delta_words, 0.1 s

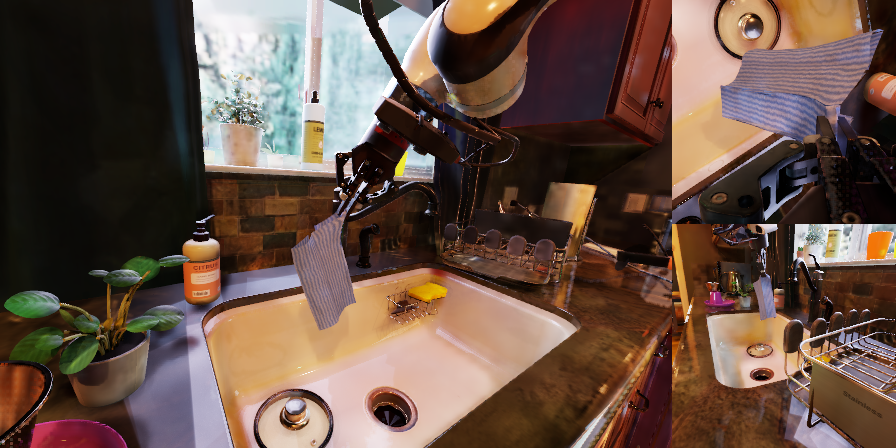R 21 71 477, -44 90 4, -89 -43 -14, 9. Camera 281, 1 20 98, 100 -7 0

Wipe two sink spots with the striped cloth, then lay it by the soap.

R left 27 down 16 away 24 tipaway 2 cw 1 tipright 1 close 8
